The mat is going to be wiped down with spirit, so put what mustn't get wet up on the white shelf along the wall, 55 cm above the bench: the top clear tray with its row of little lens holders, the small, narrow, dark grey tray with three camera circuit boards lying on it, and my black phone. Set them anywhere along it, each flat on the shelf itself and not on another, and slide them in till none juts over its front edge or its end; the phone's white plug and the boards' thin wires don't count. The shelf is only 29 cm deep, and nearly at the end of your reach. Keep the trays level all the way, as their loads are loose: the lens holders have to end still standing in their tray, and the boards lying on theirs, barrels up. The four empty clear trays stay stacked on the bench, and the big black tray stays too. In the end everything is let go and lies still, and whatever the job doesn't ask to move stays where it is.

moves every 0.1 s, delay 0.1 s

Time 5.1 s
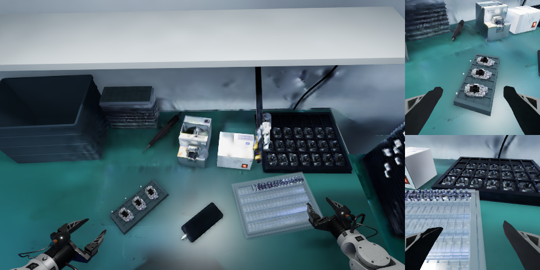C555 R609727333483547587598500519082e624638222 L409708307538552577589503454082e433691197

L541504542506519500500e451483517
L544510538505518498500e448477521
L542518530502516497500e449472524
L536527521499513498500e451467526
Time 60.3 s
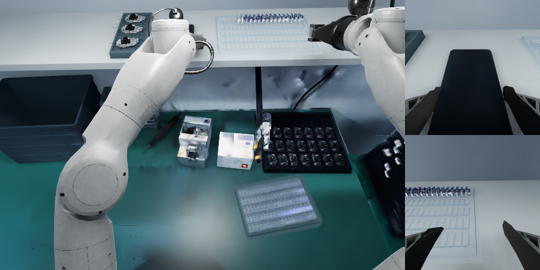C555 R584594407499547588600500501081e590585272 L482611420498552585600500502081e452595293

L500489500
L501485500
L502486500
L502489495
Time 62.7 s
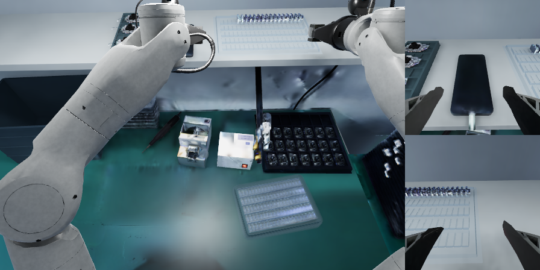C555 R584594407499547588600500501081e590585272 L482594401498553585600500502081e441583282

hold
hold
hold
hold
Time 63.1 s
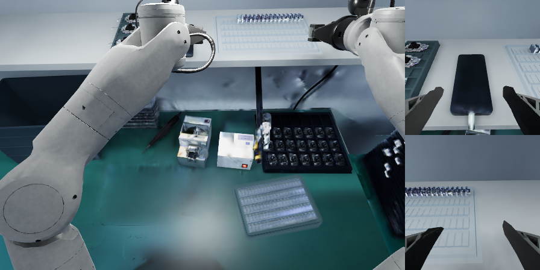C555 R584594407499547588600500501081e590585272 L482594401498553585600500502081e441583282

hold
hold
hold
hold
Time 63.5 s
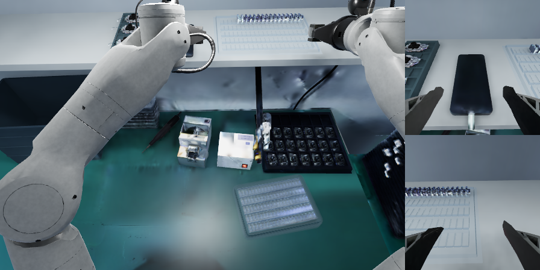C555 R584594407499547588600500501081e590585272 L482594401498553585600500502081e441583282

hold
hold
hold
hold
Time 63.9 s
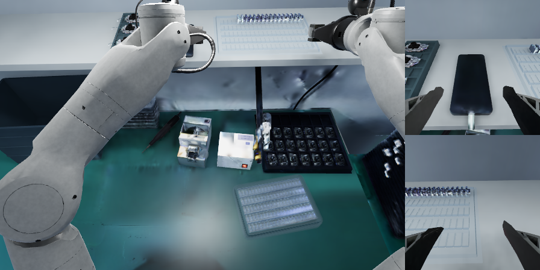C555 R584594407499547588600500501081e590585272 L482594401498553585600500502081e441583282

done
